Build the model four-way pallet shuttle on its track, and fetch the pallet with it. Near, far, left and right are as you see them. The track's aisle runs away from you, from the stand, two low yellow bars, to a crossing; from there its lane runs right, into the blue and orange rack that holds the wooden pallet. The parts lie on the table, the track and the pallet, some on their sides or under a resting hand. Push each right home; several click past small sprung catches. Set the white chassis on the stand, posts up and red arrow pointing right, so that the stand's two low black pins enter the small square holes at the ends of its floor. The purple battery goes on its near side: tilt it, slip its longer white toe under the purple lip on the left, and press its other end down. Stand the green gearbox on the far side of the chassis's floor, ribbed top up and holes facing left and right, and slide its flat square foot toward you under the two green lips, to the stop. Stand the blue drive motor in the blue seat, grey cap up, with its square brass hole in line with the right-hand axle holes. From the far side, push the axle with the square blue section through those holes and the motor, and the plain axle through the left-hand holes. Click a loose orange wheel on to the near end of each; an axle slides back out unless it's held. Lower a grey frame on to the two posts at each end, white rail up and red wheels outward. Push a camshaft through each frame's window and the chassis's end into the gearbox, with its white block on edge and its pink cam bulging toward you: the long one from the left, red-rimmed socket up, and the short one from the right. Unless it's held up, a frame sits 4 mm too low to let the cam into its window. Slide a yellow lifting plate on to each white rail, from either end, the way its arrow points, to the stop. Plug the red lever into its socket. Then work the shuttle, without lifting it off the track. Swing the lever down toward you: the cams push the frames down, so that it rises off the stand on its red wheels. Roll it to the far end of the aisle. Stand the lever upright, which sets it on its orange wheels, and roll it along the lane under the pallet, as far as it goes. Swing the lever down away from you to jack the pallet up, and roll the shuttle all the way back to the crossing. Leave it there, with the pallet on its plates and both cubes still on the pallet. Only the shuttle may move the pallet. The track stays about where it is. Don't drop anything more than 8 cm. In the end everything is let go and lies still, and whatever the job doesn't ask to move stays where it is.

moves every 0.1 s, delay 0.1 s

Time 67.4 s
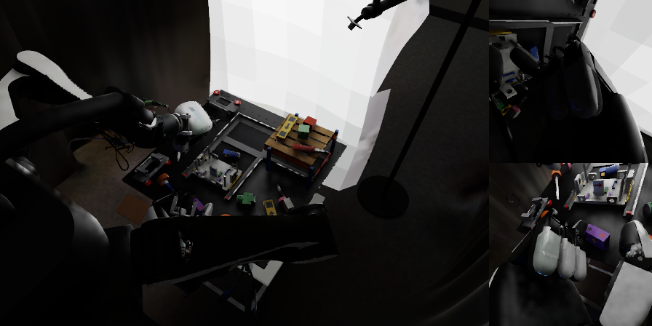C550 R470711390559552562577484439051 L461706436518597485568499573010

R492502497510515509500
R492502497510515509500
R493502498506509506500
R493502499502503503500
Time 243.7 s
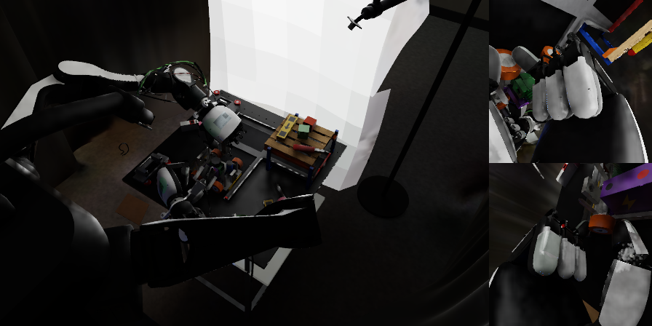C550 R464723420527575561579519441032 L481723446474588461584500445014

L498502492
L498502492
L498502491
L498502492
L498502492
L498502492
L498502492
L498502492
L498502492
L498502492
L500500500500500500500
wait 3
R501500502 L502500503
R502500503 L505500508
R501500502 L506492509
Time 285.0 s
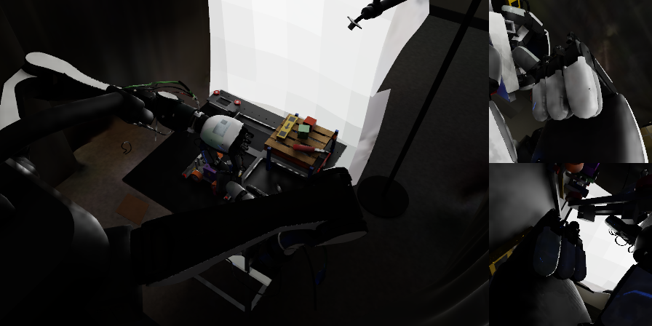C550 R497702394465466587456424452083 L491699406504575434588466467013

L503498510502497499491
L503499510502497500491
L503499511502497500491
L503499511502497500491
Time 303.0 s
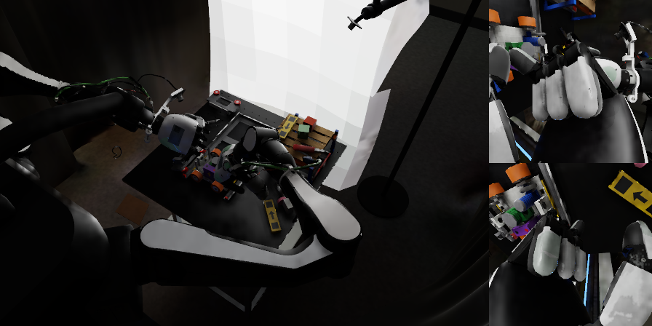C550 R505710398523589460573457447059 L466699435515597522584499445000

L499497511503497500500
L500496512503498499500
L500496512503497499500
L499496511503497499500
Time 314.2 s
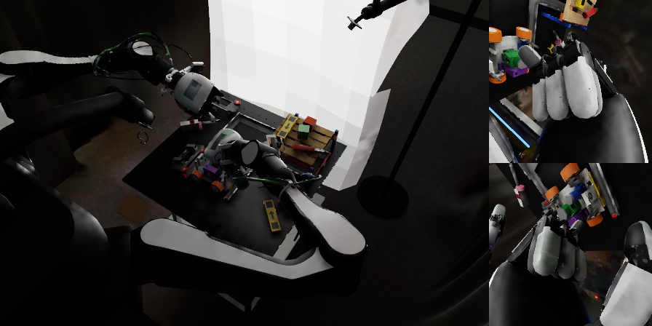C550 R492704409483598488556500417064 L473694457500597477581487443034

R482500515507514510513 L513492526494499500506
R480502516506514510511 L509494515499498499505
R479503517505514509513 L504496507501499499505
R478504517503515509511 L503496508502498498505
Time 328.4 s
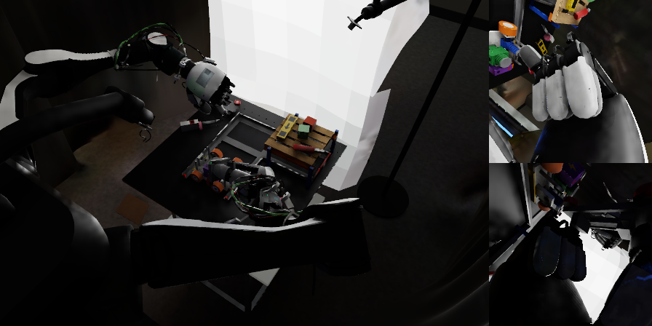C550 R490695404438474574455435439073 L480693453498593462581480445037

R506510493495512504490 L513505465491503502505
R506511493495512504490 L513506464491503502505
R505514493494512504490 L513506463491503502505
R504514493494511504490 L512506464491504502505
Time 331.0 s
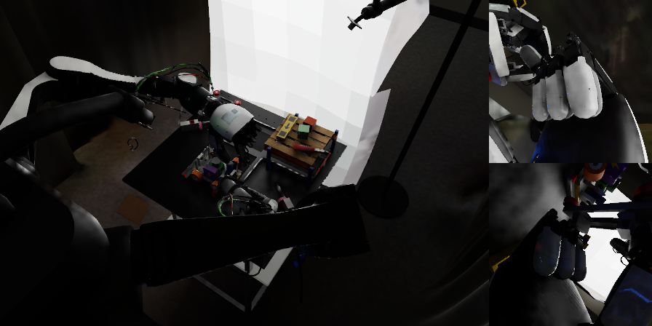C550 R495707398469485594445423469073 L494699413487574434577466446033

L501509482498502501500
L501506487
L500505490
L499506492499501500500
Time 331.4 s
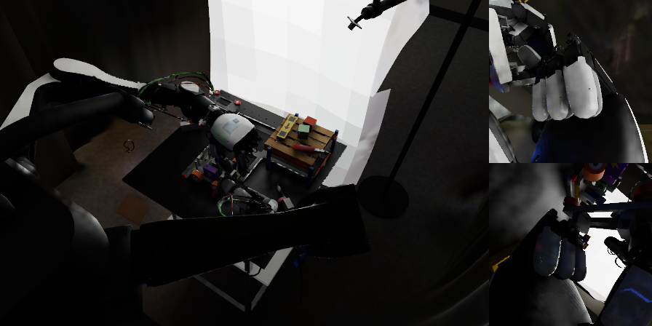C550 R495707398469485594445423469073 L494702408485573433576465446030

L499505494
L499504495
L499504494
L498504495
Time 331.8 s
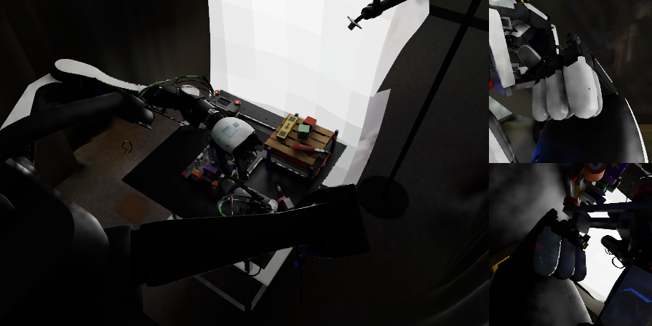C550 R495707398469485594445423469073 L494703407485572433576465445030

L498505495
L499506494
L499505495
L499503496
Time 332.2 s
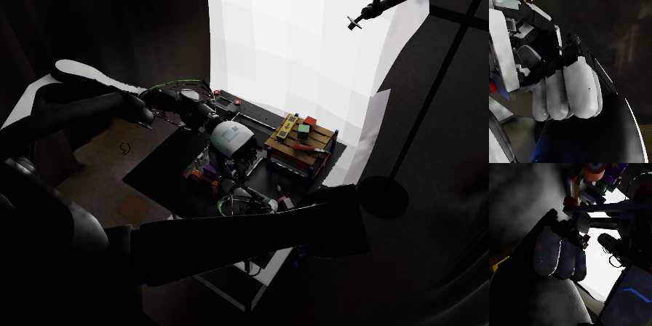C550 R495707398469485594445423469073 L493705405485572433576465445030

L500501498
hold
hold
L499500499500500500472
L500500499500500500472
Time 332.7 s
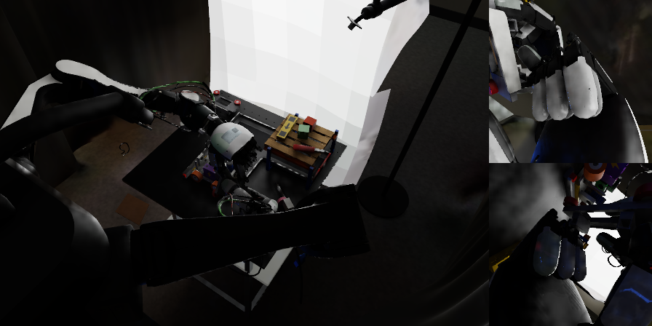C550 R495707398469485594445423469073 L493706405485572433576465445019

L500500499500500500484
L500500500499500500490
L500500500499500500490
L500500500500500500490
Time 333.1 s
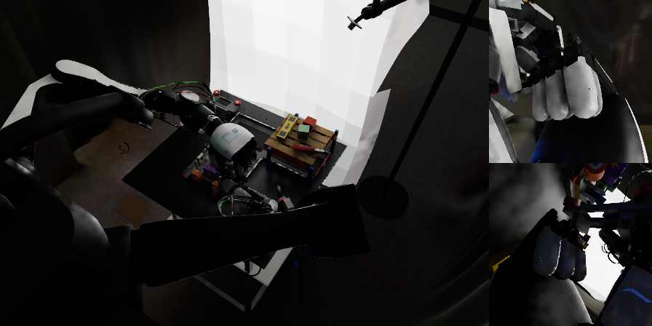C550 R495707398469485594445423469073 L493706404485572433576465445014

hold
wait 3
R500500500500500500518
R500500500500500500518
R500500500500500500515
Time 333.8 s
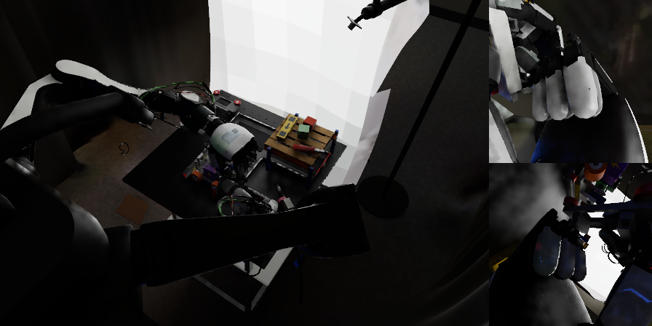C550 R495707398469485594445423469077 L493706405485572433576465445014

R500500500500500500509
R500500500500500500506
R500500500500500500505
hold
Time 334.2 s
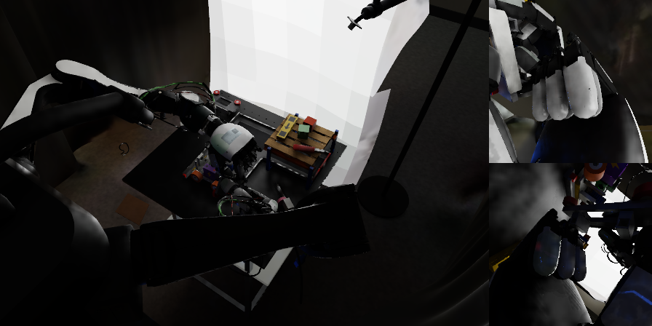C550 R495707398469485594445423469083 L493706405485572433576465445014

hold
R503501494
R504502490
R505503488
R504502492
R504501493
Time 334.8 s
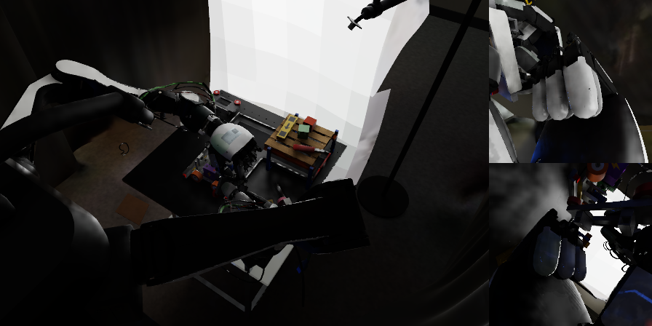C550 R496708394469484594445422469083 L493706405485572433576465445014

R504501493
R504501493
R504501493
R504501492
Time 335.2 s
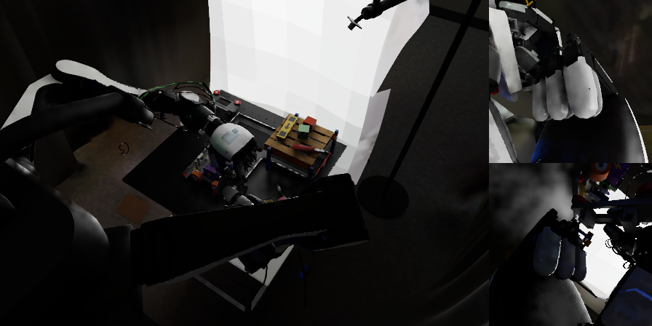C550 R497708392469484594446422468083 L493706405485572433576465445014

R503501494
R502501497
hold
hold
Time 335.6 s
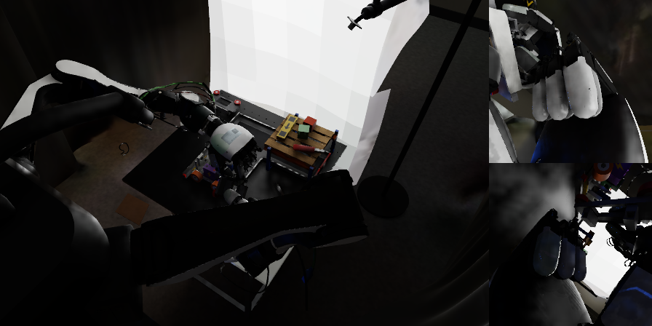C550 R497709391468484594445422468083 L493706405485572433576465445014

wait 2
L498493502501499499490
L496487504503499499490
L495483506505499499490
L495482507505499498490
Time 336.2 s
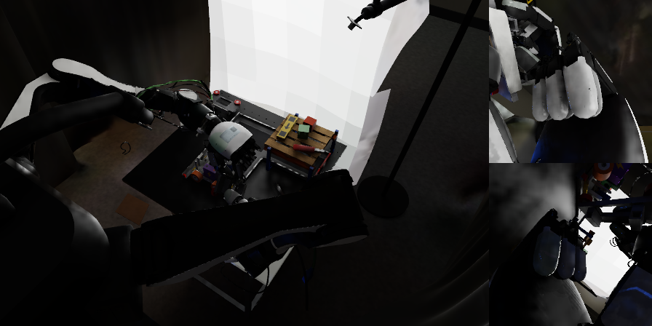C550 R497709390468484594445423469083 L492703405485574435576467445013

L494481508506499498490
L492480509507498498490
L489479513511497497490
L486479517513497496490
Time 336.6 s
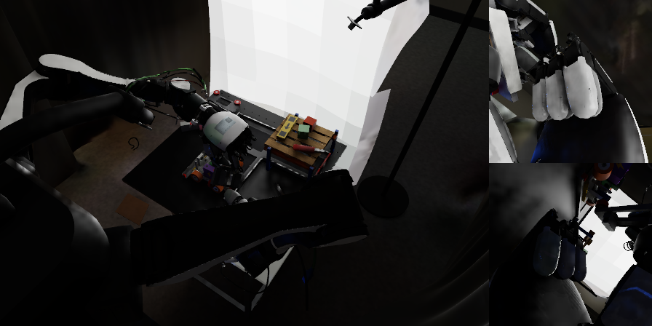C550 R497708390468484594445423469083 L490695408489581442577470443013

L483484521516496495490
L480488523518495495490
L479492523519495496490
L479494523518495495490
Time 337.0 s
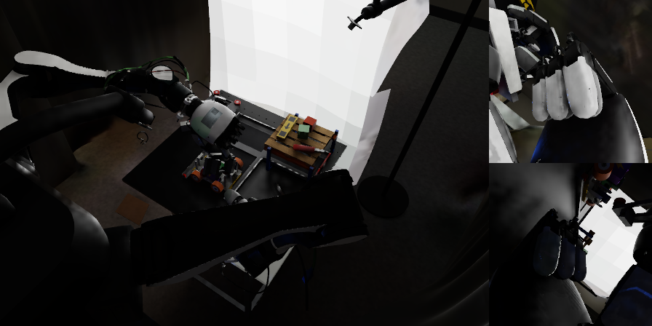C550 R497708390469484594445423469083 L483691416496592462577479440013

L480495523518495495490
L478497523518495496490
L479498524519495495490
L479500523518495495490
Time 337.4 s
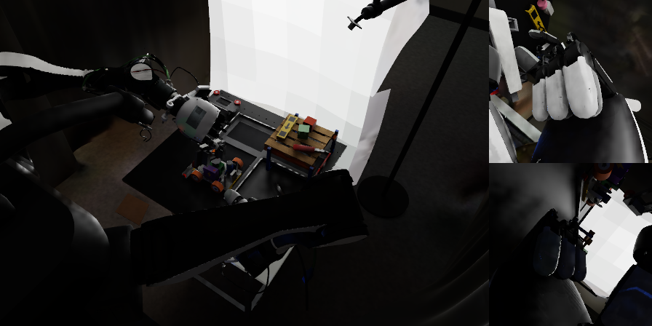C550 R497708390469484594445423469083 L477689424505599486579488440013

L478506522517494496490
L477511522517494496490
L480517519514495497490
L483520514510496499490
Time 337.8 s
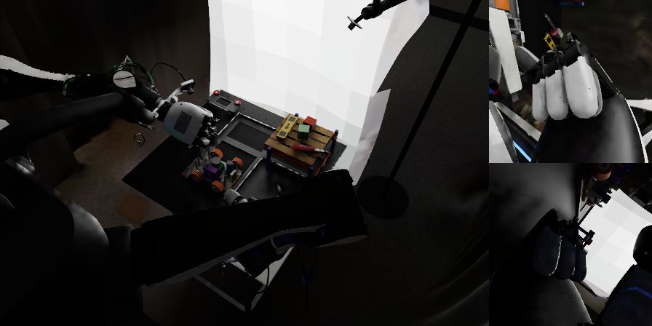C550 R497708390469484594445423469083 L470692433513598511581496442013

L489515507505497500490
L492513504503497500490
L494512504503498499490
L493514504502498500490
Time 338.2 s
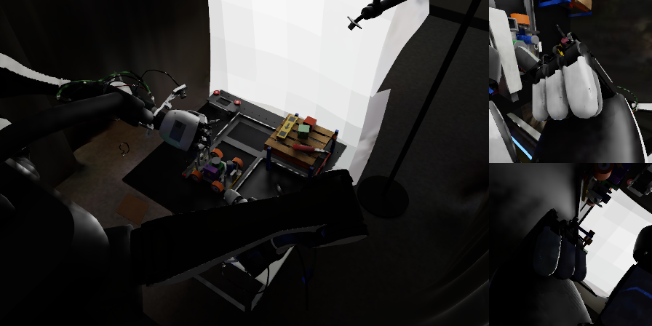C550 R497708390469484594445423469083 L467698436515597519583499444013

L494512503501498501490
R501498501502493498500 L497507501
R501497501504486495500 L499502500
R504497502506482491500
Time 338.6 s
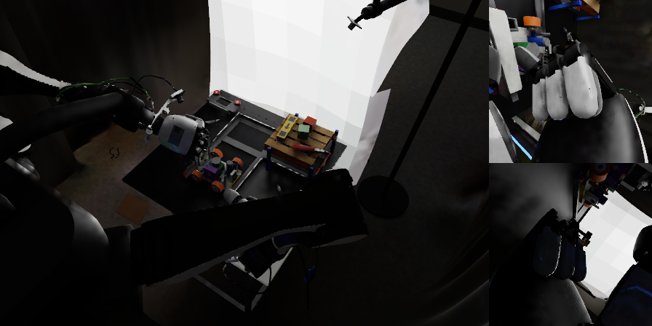C550 R497707391460482590447425461083 L465701437513597520584500446013

R505497502507483489500
R503498501507483489496
R502499501507483490500
R503500502507483491500
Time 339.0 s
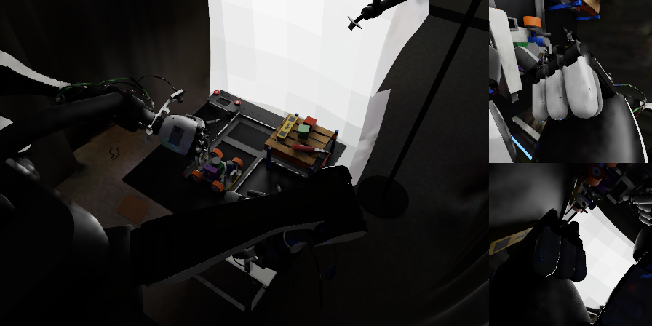C550 R498706391438481576449436442083 L466701436513597520584500446013

R503501502507483491500
R502502502507483490500
R501502502507482490500
R501501503507483491494
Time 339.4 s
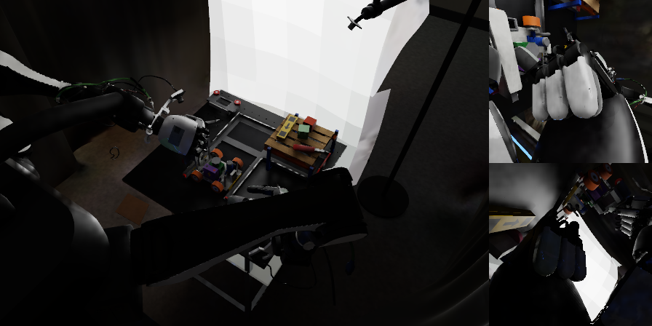C550 R499706392420484558457449426083 L466701436513597520584500446013

R501502503508483491494
R500502502505489495495
R500501501502496498500
hold
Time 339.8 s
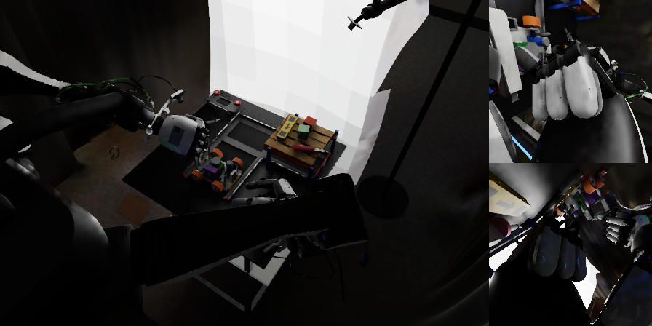C550 R500707392412487545464457417078 L466701436513597520584500446013

hold
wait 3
R499501501503493496500
R500501502506486493500
R502501503507484491494
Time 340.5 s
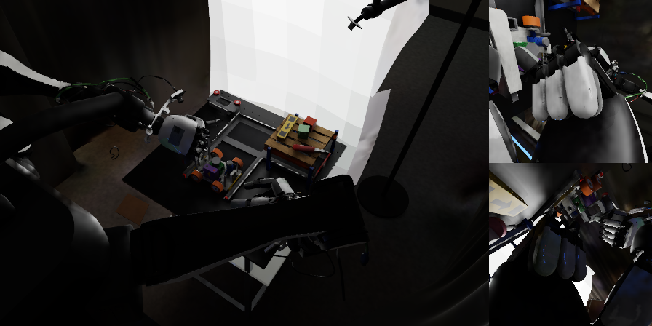C550 R499707392407490536470461413078 L466701436513597520584500446013

R504501503507484490494
R503501503507484490494
R503501503507483490500
R502502503507483490495
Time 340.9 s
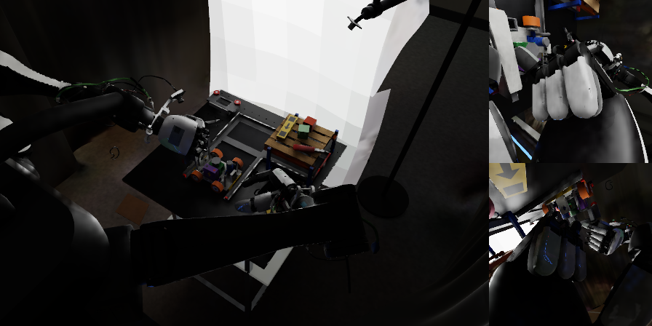C550 R500707393401500514487473405072 L466701436513597520584500446013

R502503503507484489500
R502503503507484489494
R502502503507484489495
R502503503507484489494
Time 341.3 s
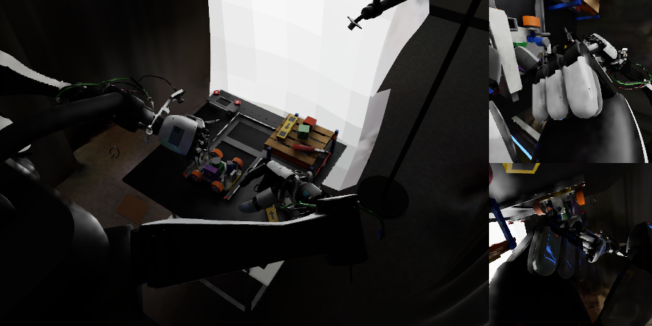C550 R501708394401515492505482402067 L466701436513597520584500446013

R502503503506484489500
R502503504506485489495
R502503504507485488500
R501502503506485487494
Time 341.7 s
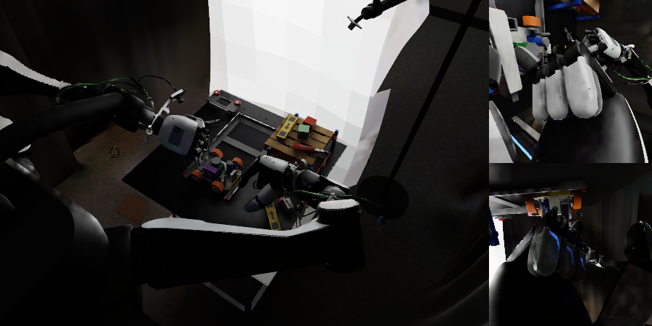C550 R502709395409531474523489403063 L466701436513597520584500446013

R501502503506485487495
R502501504506485487500
R502501503506486487500
R502500503506486486500
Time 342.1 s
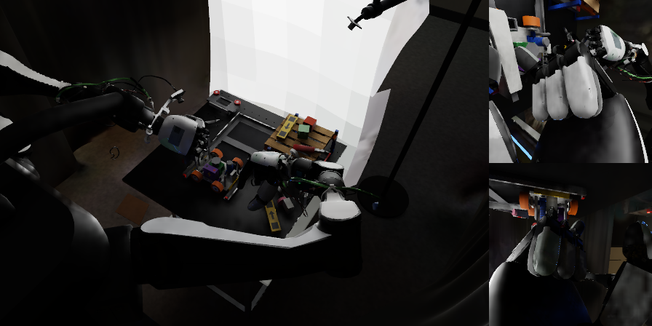C550 R503709396423550460540490409060 L466701436513597520584500446013

R501500503505486486500
R500500504506486486500
R500500503506486486500
R500500502505487486500
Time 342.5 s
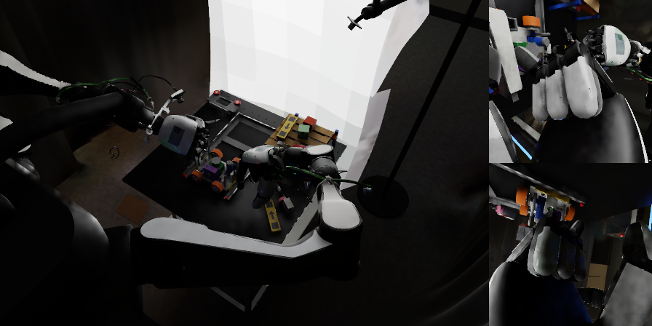C550 R503710396442566452555487417060 L466701436513597520584500446013

R501500503506487485500
R500500503506487485500
R499500503506487485500
R500500503506487485500
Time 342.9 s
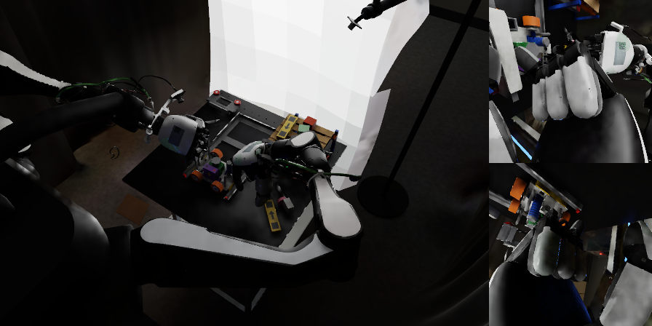C550 R504710397466579449565480427060 L466701436513597520584500446013

R500500503505487485500
R500500502505488484500
R500500502506488484500
R499499502506487485500
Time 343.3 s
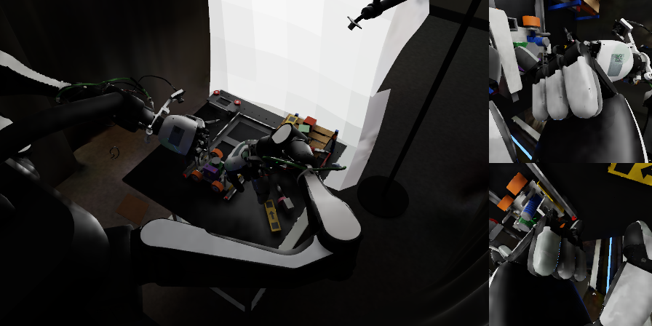C550 R505710397493587451571470437060 L466701436513597520584500446013

R500499503506488485500
R500500503506488484500
R500500502506488484500
R499500502504492491500
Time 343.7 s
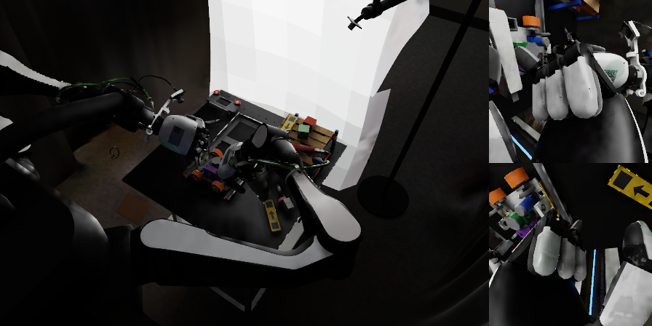C550 R505710398519589458573459445060 L466701436513597520584500446013

R498500501502497497500
hold
hold
hold
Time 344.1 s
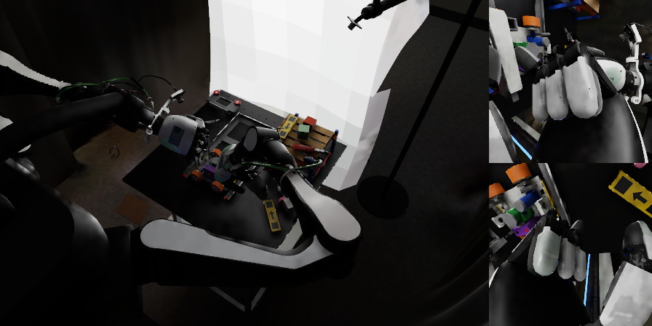C550 R505710398523589460573458447060 L466701436513597520584500446013

hold
L500503501501501500490
L501506501501503500490
L500508501
L500509502
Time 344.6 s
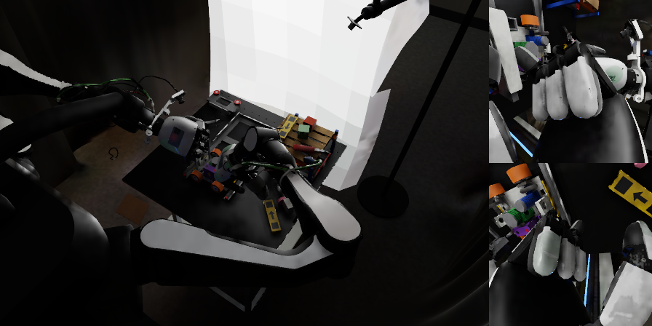C550 R505710398523589461573458447060 L466702436515597521582500443013

L499509502
L500509501
L500507500
L500507500
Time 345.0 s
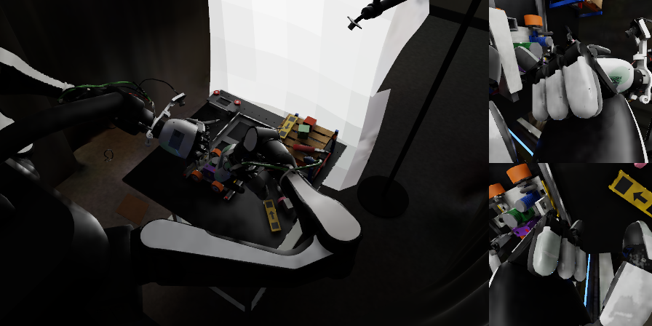C550 R505710398523589461573458447060 L466704436515596522582500443013

L500500500500500500490
hold
hold
hold
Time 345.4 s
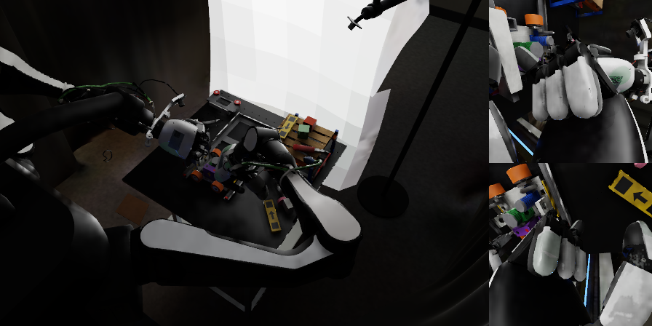C550 R505710398523589461573458447060 L466704436515597521582500443013

hold
L500503502
L500506501499500499490
L500508500
L500509501
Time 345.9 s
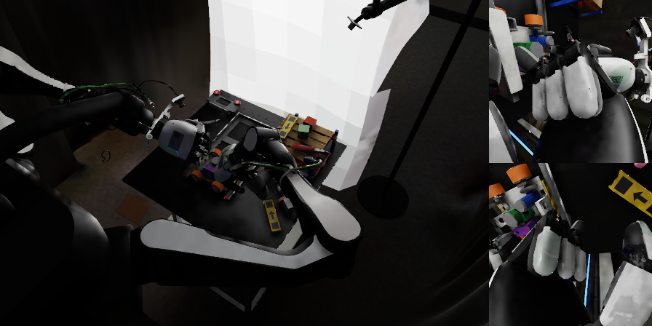C550 R505710398523589461573458447060 L466706436516596521582499443013

L499509501
L499509501
L500507501
L500507501
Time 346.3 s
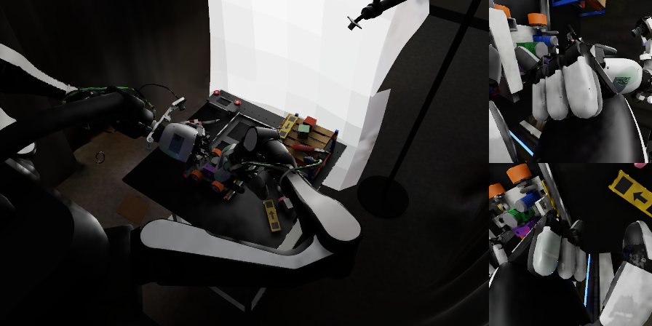C550 R505710398523589461573458447060 L466708436516597521582499443013

L500508501
L500507501
L500507500
L499508501
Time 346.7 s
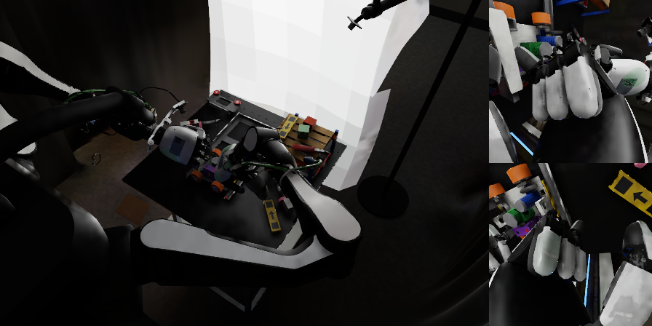C550 R505710398523589461573458447060 L466711436516596521582499443013

L500507501
L500507501
L500508501
L500507500
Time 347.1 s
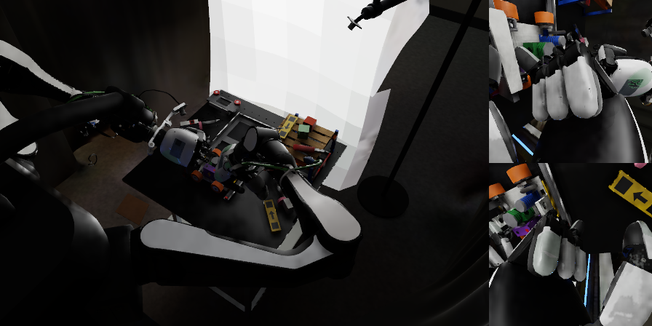C550 R505710398523589461573458447060 L466713436516596521582499443013

L500504500
L500500500
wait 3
L499501500500500500518
L499500500500500500518
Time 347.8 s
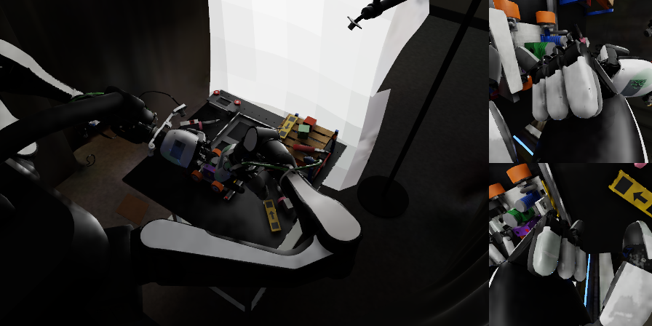C550 R505710398523589461573458447060 L466713436516596521582498443013

L500500500500500500515
L500500500500500500509
L499492499500500500507
L498484498500500500505
